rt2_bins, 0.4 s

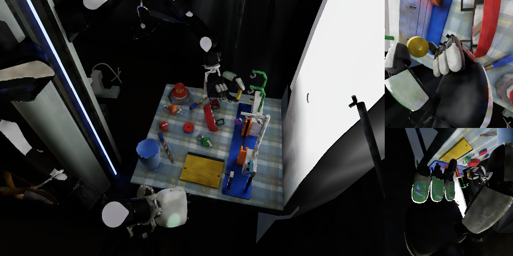R 350 -300 113, -34 83 -45, -92 -18 36, 64, tips 47 123 71, 58 38 85, 27 85 -4, 45 78 -12, 57 81 -32. L 533 176 87, 97 1 -24, -23 -28 -93, 41, tips 36 -106 74, 40 -43 81, 18 -76 6, 34 -76 -8, 48 -75 -21. Camera 505 -573 815, -13 59 -79, 98 21 0

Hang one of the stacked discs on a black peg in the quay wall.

0 128 128 128 128 128 128 65 128 128 128 128 128 128 128 128 128 128 128 128 128 128 128 139 129 122 145 110 116 185 128 128 128 128 128 128 128 128 128 128 128 128 128 128 128
